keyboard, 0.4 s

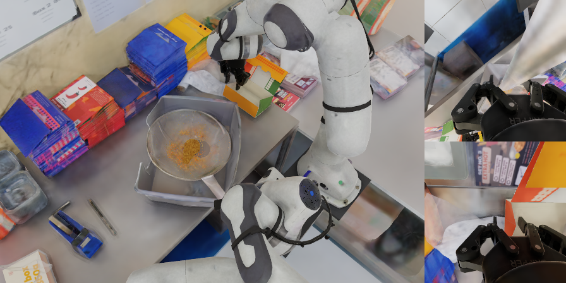R 84 1062 942, -6 100 -7, 74 -1 -68, 53. L 43 951 374, -47 84 26, -88 -42 -24, 67. Camera 1098, 0 85 53, 100 0 0

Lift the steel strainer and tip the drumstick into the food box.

-
